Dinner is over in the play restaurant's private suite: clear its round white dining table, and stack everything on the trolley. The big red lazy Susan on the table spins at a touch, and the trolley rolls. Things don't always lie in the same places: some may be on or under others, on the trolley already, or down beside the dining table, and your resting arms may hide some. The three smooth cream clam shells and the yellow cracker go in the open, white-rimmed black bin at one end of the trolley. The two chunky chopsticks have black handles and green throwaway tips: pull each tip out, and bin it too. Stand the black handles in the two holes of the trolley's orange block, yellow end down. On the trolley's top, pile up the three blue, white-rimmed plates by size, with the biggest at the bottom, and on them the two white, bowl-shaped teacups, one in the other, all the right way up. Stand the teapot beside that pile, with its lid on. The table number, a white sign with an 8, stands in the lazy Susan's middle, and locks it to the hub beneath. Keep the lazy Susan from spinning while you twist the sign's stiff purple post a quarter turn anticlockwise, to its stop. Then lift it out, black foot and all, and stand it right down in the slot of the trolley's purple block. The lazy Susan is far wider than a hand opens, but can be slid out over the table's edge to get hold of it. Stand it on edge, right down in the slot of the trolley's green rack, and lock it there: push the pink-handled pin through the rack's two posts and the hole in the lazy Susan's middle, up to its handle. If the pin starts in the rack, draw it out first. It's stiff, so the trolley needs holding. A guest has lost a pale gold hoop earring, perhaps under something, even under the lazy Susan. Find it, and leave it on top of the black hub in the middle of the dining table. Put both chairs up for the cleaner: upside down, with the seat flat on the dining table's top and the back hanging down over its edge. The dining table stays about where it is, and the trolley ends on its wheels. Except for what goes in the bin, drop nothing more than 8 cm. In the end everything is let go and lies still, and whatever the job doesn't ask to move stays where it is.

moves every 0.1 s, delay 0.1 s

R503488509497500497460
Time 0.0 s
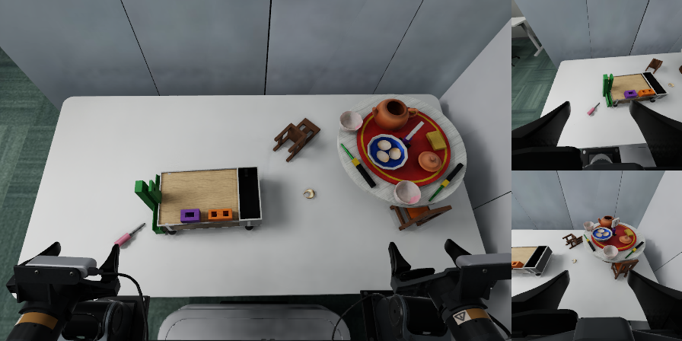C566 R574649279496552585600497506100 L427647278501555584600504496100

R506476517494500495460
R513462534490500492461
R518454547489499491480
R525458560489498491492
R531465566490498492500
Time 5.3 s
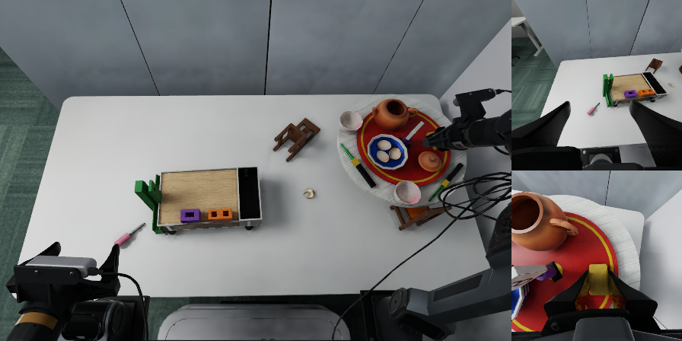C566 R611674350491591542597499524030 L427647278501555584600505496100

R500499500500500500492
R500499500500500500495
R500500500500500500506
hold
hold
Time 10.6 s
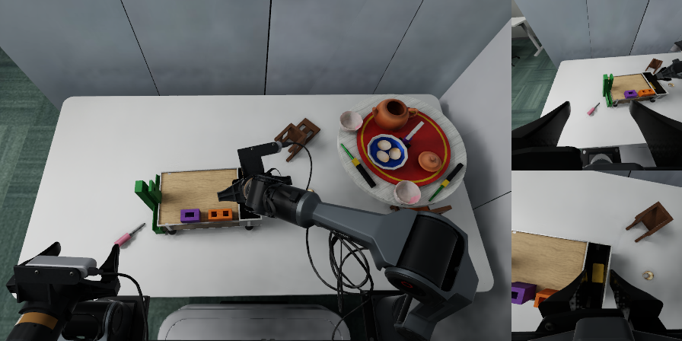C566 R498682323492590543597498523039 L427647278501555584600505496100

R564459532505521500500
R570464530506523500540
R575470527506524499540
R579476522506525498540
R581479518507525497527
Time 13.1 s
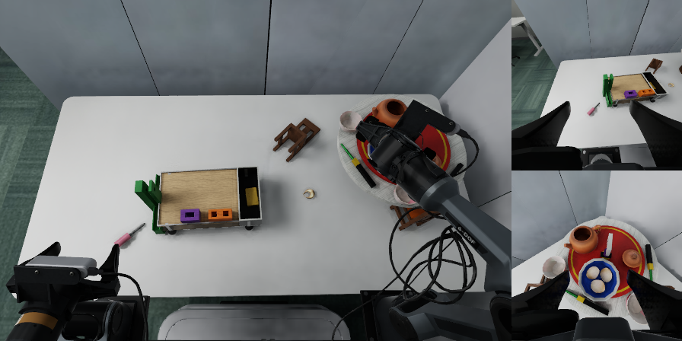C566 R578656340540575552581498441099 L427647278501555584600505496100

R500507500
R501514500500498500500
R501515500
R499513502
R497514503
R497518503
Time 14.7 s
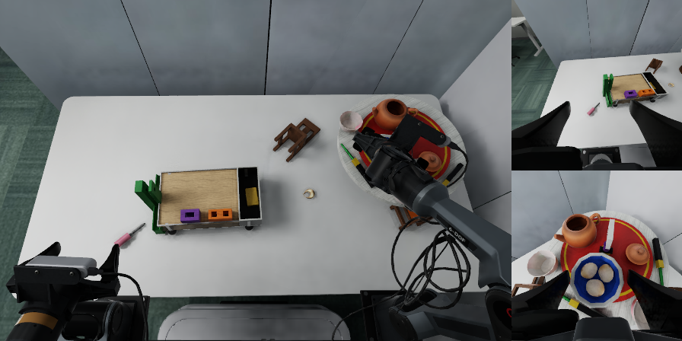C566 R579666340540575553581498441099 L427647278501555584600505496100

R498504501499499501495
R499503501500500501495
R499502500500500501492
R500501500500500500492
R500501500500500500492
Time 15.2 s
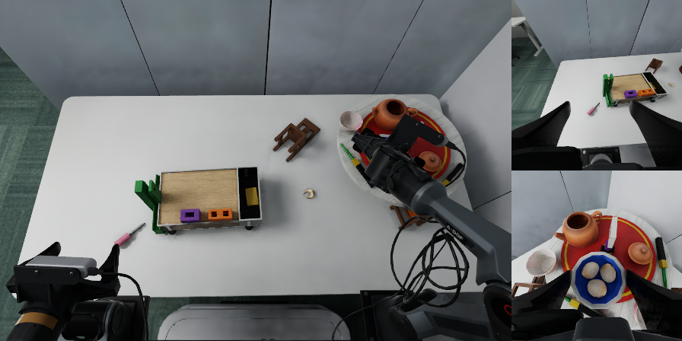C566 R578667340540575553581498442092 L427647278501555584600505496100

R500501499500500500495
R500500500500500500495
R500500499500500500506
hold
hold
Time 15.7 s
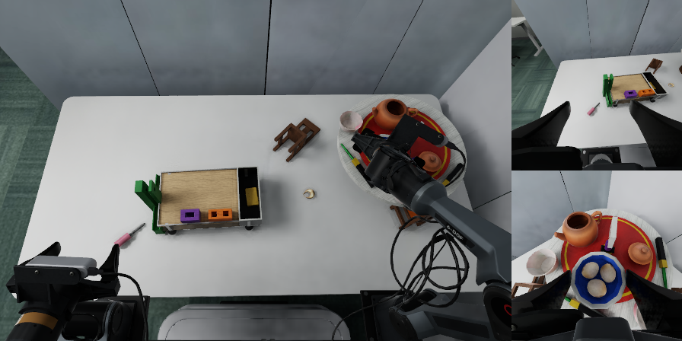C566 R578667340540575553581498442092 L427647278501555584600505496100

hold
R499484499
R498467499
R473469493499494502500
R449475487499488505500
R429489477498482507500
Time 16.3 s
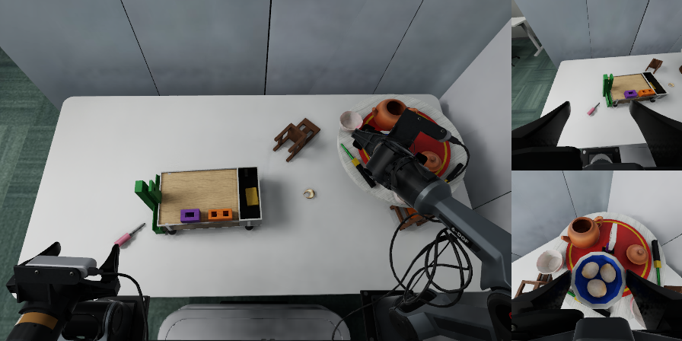C566 R574662339538576553583498444092 L427647278501555584600505496100

R422497471497481508500
R422500466497480508500
R423504463496481507500
R423508468496482507500
R421512474495483506500
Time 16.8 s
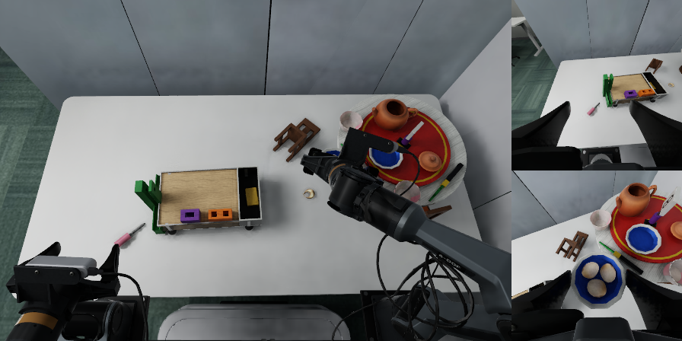C566 R542663326515581557596503471092 L427647278501555584600505496100

R419517481495484506500
R416518485496485506500
R416521483496485507500
R417523480496486507500
R427522478496488506500
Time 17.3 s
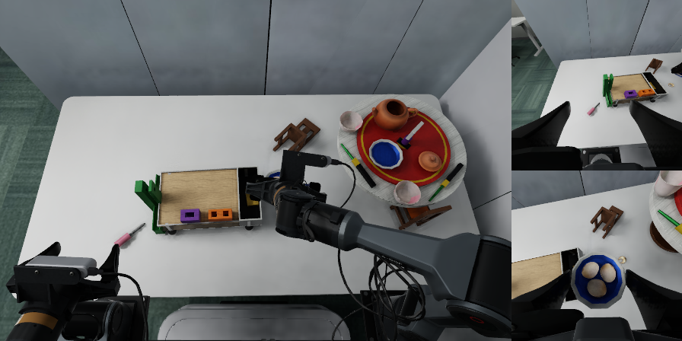C566 R512673318500585552600505492092 L427647278501555584600505496100

R436519478496490505500
R452513482497492505500
R463509485498494505500
R476502491499497504500
R485497496500499503500
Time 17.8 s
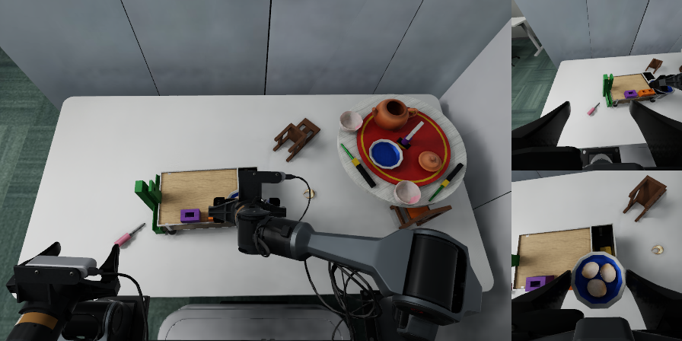C566 R492683310491588547600508504092 L427647278501555584600505496100

R490493499500500503500
R492492499500500503500
R493493499
R493493499
R495494499
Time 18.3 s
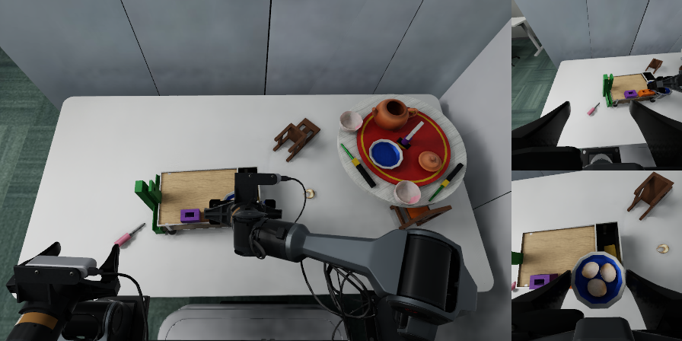C566 R490683310490588547599509505092 L427647278501555584600505496100

R497496499
R499498500
R499498500
R500498500
hold
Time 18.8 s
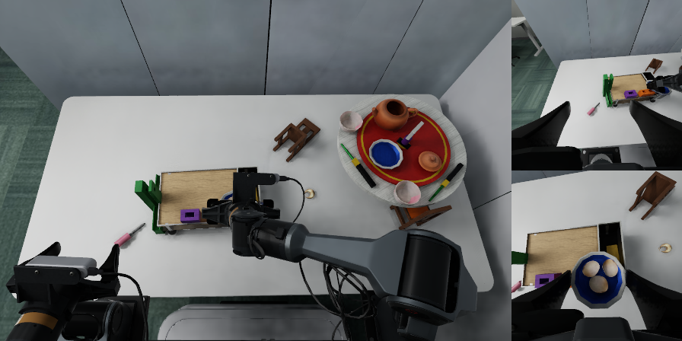C566 R489682309489587547599510504092 L427647278501555584600505496100

hold
hold
hold
hold
hold
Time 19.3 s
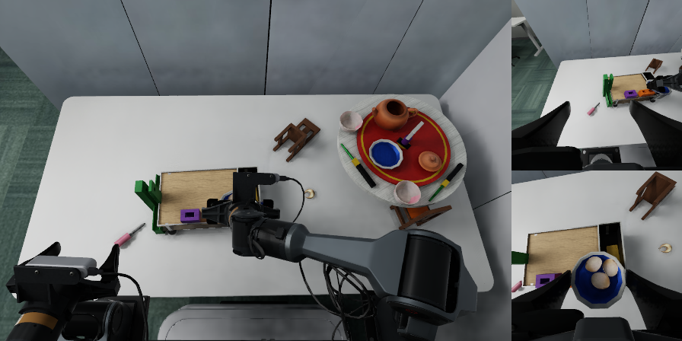C566 R489682310489587547599511504092 L427647278501555584600505496100

hold
hold
hold
R499504502494503503500
R498507504488506507500
R498504505483507510500
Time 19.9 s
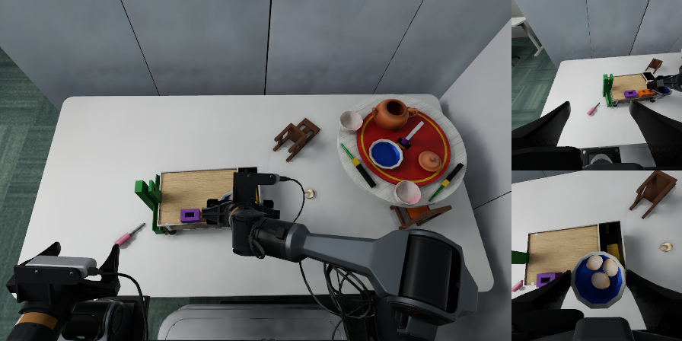C566 R489682309488589545599512503092 L427647278501555584600505496100

R497500508482508512500
R497497508481508513500
R496494507481508514500
R496493508482507514500
R496493508483507515500
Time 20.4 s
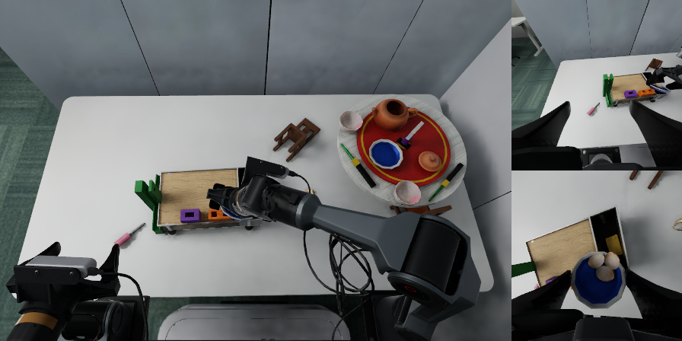C566 R490683312478595522595525484092 L427647278501555584600505496100

R497494508484507515500
R499494508484508515500
R499494508485508515500
R499494508486507515500
R501495507487506514500
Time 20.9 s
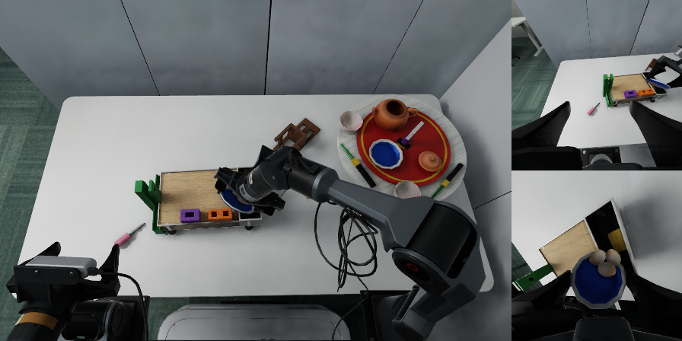C566 R490681316461592504586538467092 L427647278501555584600505496100

R502497506487506513500
R504498505486506513500
R504499504486507513500
R505500503486507514500
R505501503486506514500
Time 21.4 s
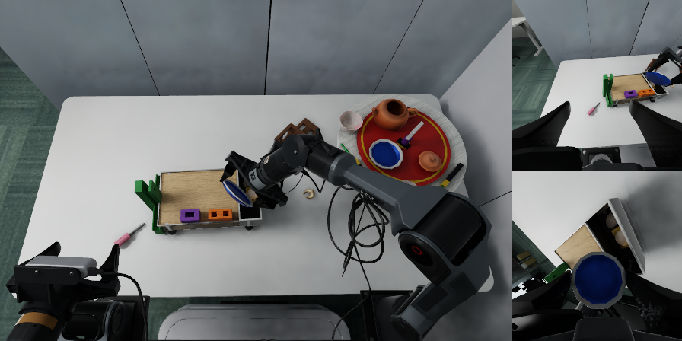C566 R491678319444583495574547451092 L427647278501555584600505496100

R505502503486506515500
R505502503487506515500
R505504503487506515500
R505504503487506515500
R505504503487506516500
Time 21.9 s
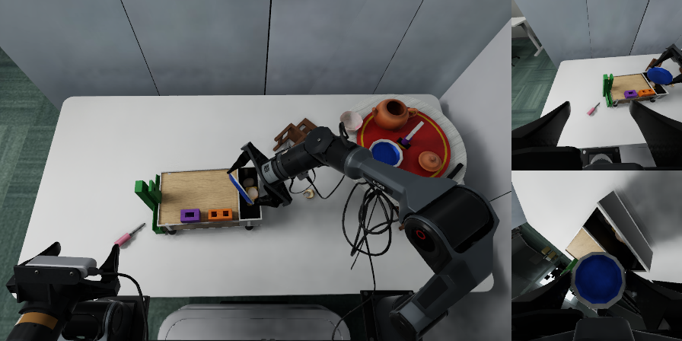C566 R494677322428569489558552437092 L427647278501555584600505496100

R505504503487506516500
R505504502487507517500
R505503502487507518500
R504503501490505514500
R502502500494502509500
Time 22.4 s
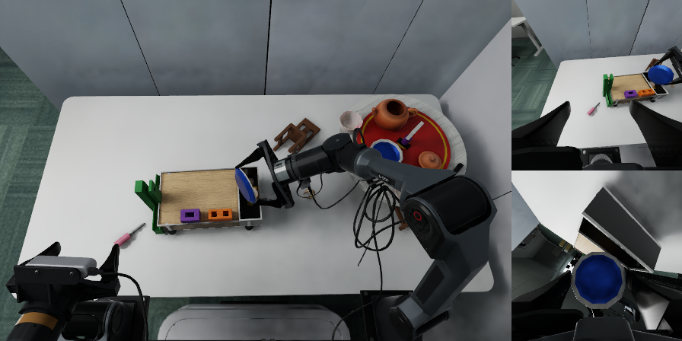C566 R497679324414551489541552425092 L427647278501555584600505496100

R500501499496501504500
R499501497497500503500
R500502497497500502500
R500502497497500502500
R500502498
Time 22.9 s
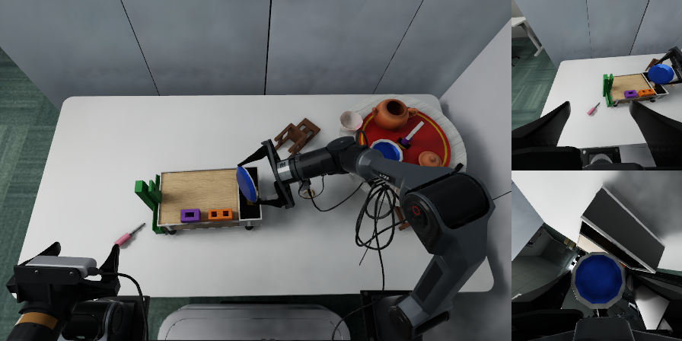C566 R498679324412546489537552423092 L427647278501555584600505496100

R500501498
hold
hold
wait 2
R497500498504497494500
R494499495508494488500
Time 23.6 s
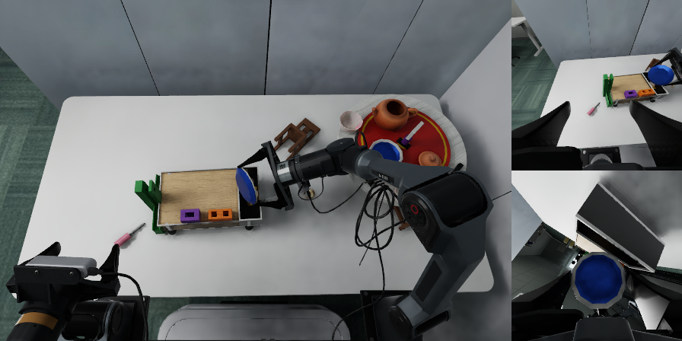C566 R497679324412545488537551422092 L427647278501555584600505496100

R492499495512492481500
R491496496516491478500
R492496498518491477500
R494496499519492478500
R495497500518493480500
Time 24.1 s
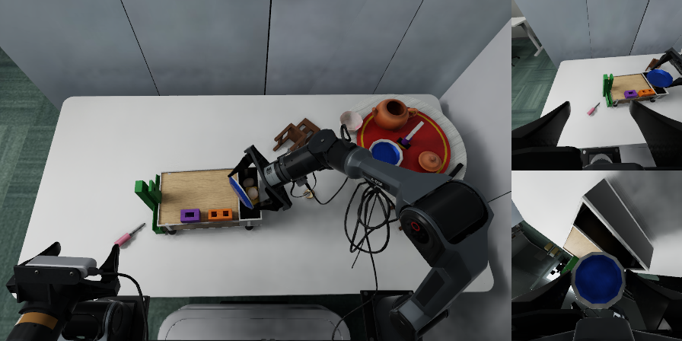C566 R494679319427567484559549436092 L427647278501555584600505496100

R496496501518494483500
R496495503518495485500
R495494504518495487500
R495493505517496488500
R495493506516496490500
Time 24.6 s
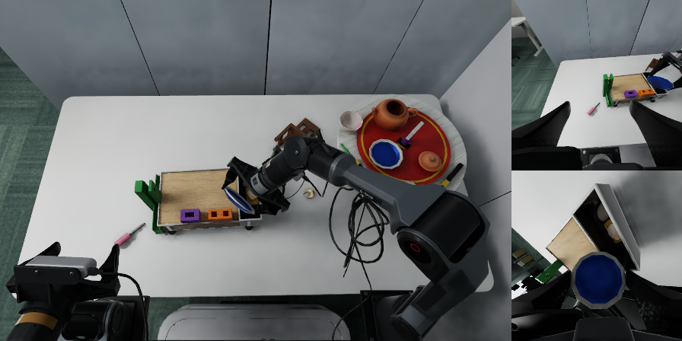C566 R492680315448584489578542453092 L427647278501555584600505496100

R495493505516496491500
R495492505516496492500
R495492506517496492500
R494491506517496493500
R492490508518494493500
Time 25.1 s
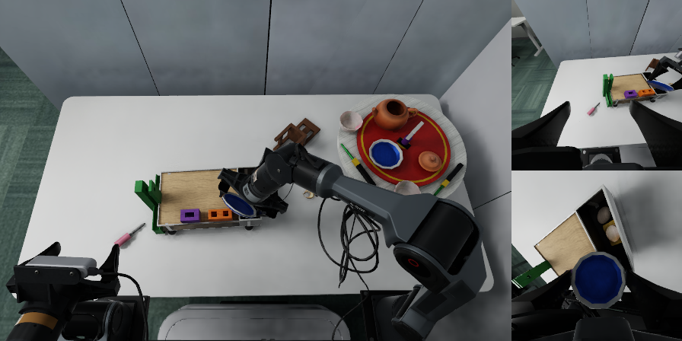C566 R491682312463593498587534466092 L427647278501555584600505496100

R490489509520493493500
R486489513521491494500
R484491514521490494500
R479493518521489496500
R475495519521488496500
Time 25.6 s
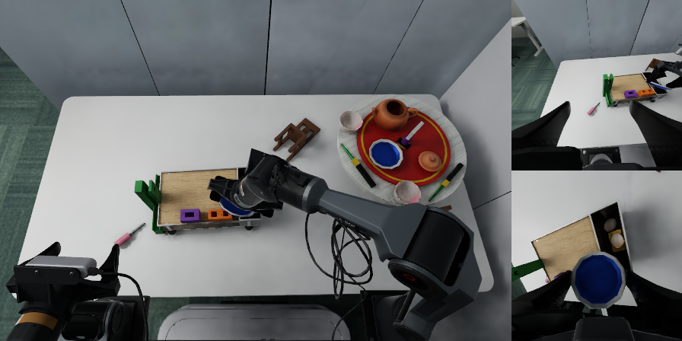C566 R489681313474596514595528483092 L427647278501555584600505496100

R471495521521486498500
R467494521521485499500
R461492522523482499500
R456491521525479498500
R448490519528475498500
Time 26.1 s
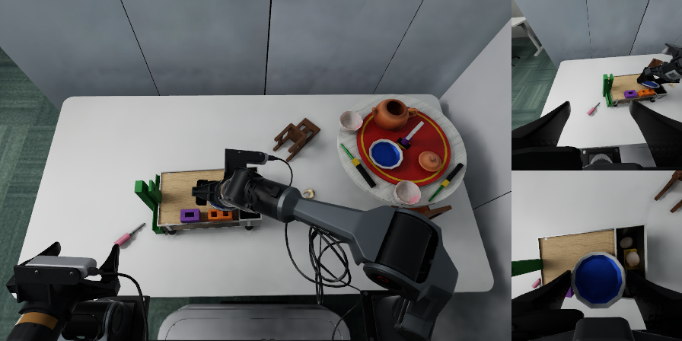C566 R480683317479593530598520508092 L427647278501555584600505496100

R442489517530472497500
R441488512529472498500
R443487508527473498500
R451486504522478500500
R457486501518481501500
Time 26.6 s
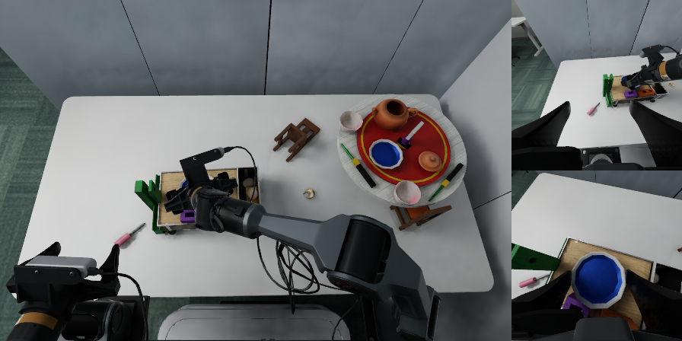C566 R462685320473582550590503543092 L427647278501555584600505496100

R470486501512487502500
R479486501508491503500
R485486501505494504500
R486486501504495504500
R487486501504496504500
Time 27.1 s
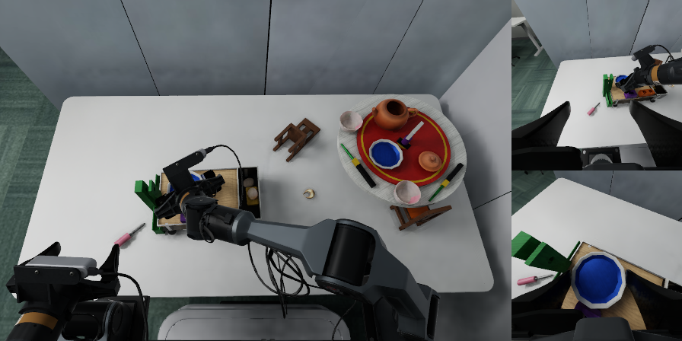C566 R457685320469578554585497553092 L427647278501555584600505496100

R487487501504496505500
R489489500503497504500
R493493499502498503500
R496495499
R499497500
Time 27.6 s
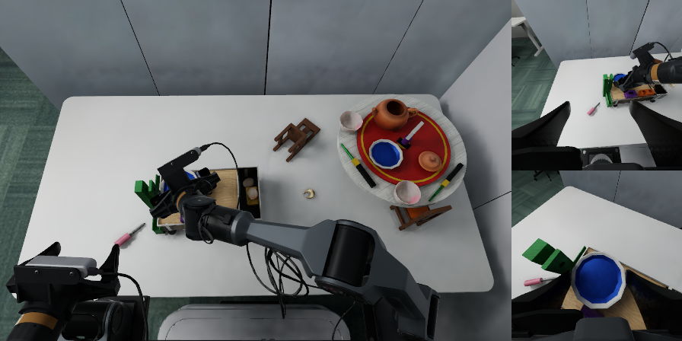C566 R453682320465575556583497556092 L427647278501555584600505496100

hold
hold
R501502501
R501506502
R501513502499500499500
R503520502498500498500
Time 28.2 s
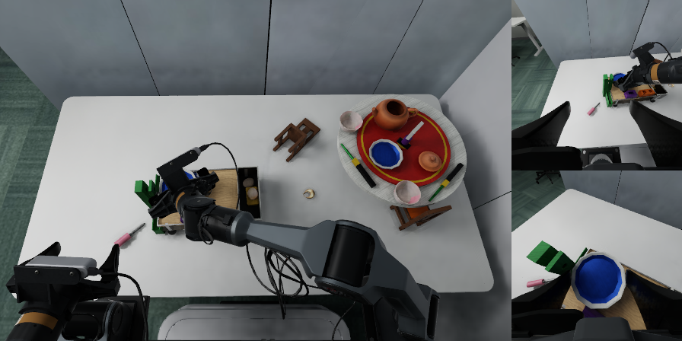C566 R453682320463574556583498556092 L427647278501555584600505496100

R504524502497501497500
R504524501497501497500
R504520502498501497500
R504516502
R504512502
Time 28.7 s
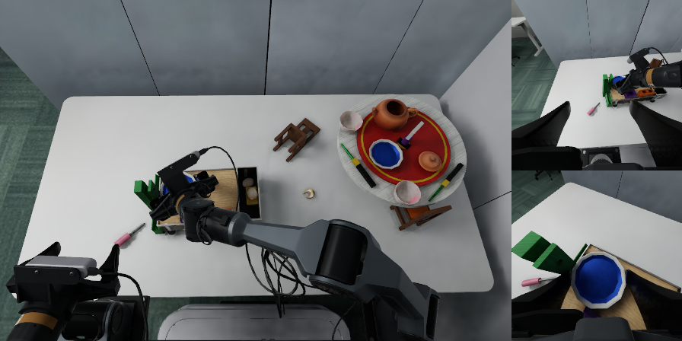C566 R452687320464576555582498557092 L427647278501555584600505496100

R504509502
R505508502
R505508502
R505508502499500498514
R504507502499500499508
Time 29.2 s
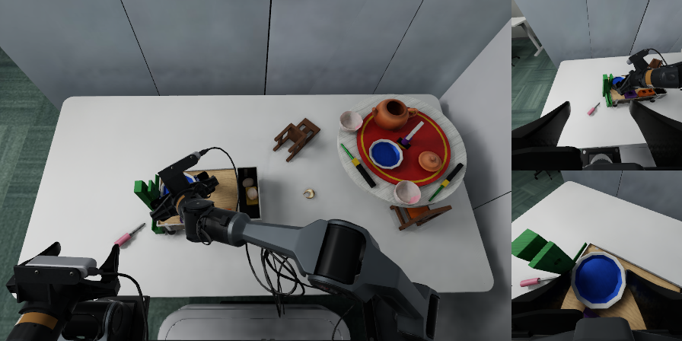C566 R452688320464576554583498556093 L427647278501555584600505496100

R503506501499500499506
R502505499
R501504499
R501503499
R501502499
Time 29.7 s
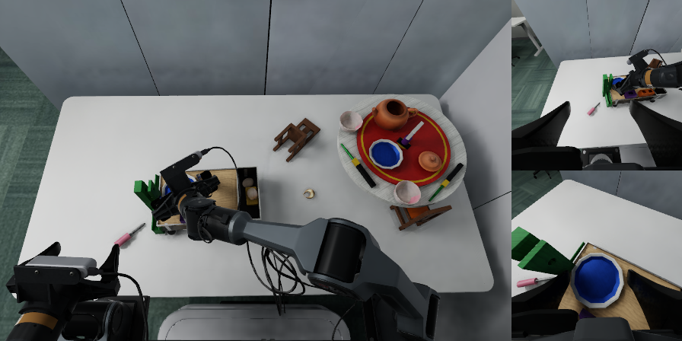C566 R453689321465576554583498556099 L427647278501555584600505496100

hold
hold
hold
R508489492
R515477485500501500500
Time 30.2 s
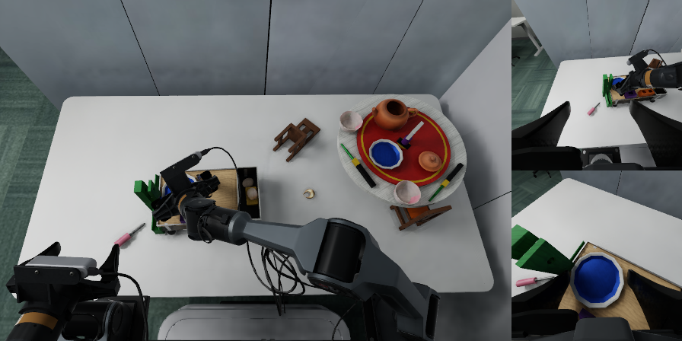C566 R453689320465577554583498556099 L427647278501555584600505496100

R536467500500508500500
R553461516500514501500
R567461527500519501500
R577464533500521501500
R581467529500522500495
